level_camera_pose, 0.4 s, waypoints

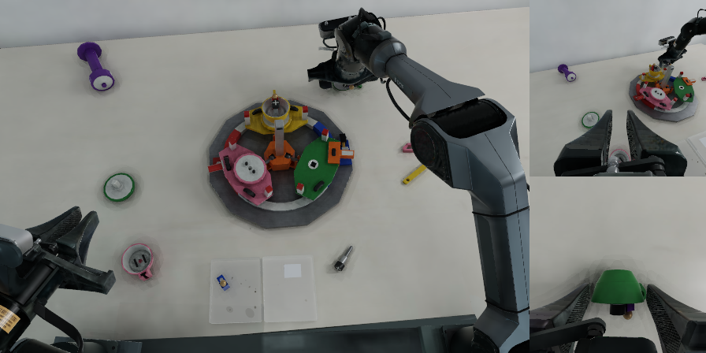R 150 672 554, 7 93 36, 99 -11 8, 70. L -254 457 162, 24 41 88, 96 2 -27, 20. Camera 695, -4 90 43, 100 4 0
R538668388507593536599489508070 L437614290524541588596502473020

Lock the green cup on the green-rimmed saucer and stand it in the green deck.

R538668389507593536599489509015
